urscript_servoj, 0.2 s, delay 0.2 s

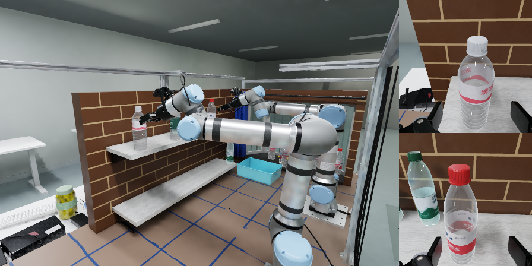R joints 90 -90 88 -153 -87 -2, 683 -220 606, 91 6 -42, 6 -100 0, 87. L joints -64 -84 -92 -32 70 11, 658 437 610, 90 4 -42, 5 -100 -1, 88. Camera -125 1032 774, 61 -76 -22, -78 -62 0
servoj([1.5784, -1.5712, 1.5300, -2.6625, -1.5122, -0.0298]) # right
rq_move(1) # right
servoj([-1.1235, -1.4646, -1.6101, -0.5550, 1.2143, 0.1833]) # left
rq_move(0) # left

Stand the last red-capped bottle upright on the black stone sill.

servoj([1.6040, -1.5627, 1.4962, -2.6285, -1.5025, -0.0322]) # right
